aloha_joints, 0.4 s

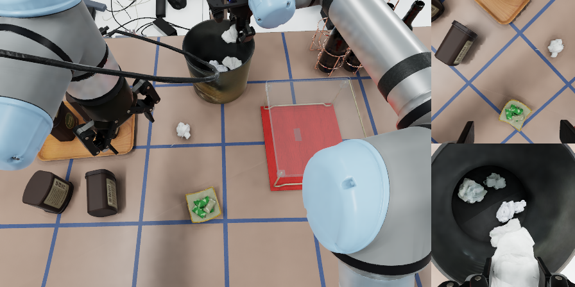R joints 102 -45 48 -108 -89 -97, 807 -47 214, 22 8 -97, 92 32 23, 47. L joints -100 -83 -97 -88 91 -56, 424 173 336, 0 0 -100, 72 -70 0, 87. Camera 183 1 804, 42 3 -91, -1 -100 -4
[-1.738, -1.453, -1.688, -1.540, 1.583, -0.976, 0.99, 1.787, -0.786, 0.839, -1.886, -1.552, -1.699, 0.54]

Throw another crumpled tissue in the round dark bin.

[-1.738, -1.453, -1.688, -1.540, 1.583, -0.976, 1.00, 1.846, -0.789, 0.869, -1.981, -1.541, -1.738, 0.09]
